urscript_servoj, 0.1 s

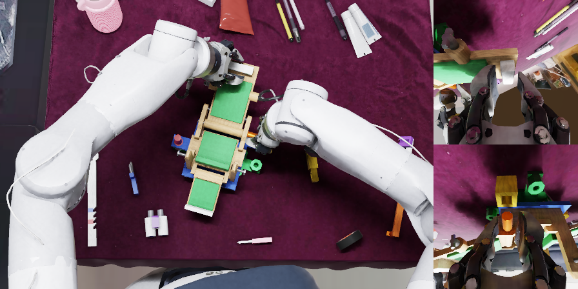R joints -24 -58 4 -86 157 17 -68, 440 -65 92, 6 23 -97, -96 28 0, 25. L joints 13 -80 10 -46 -117 43 0, 581 -12 149, 22 -51 -83, 89 -23 38, 28. Camera 118 21 1326, 24 0 -97, 2 -100 0
servoj([-0.4161, -1.0068, 0.0675, -1.5037, 2.7390, 0.2922, -1.1949]) # right
rq_move(205) # right
servoj([0.2317, -1.4039, 0.1686, -0.8103, -2.0492, 0.7505, 0.0067]) # left
rq_move(197) # left

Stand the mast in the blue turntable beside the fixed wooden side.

servoj([-0.4187, -1.0064, 0.0679, -1.5093, 2.7391, 0.2887, -1.1939]) # right
rq_move(199) # right
rq_move(195) # left
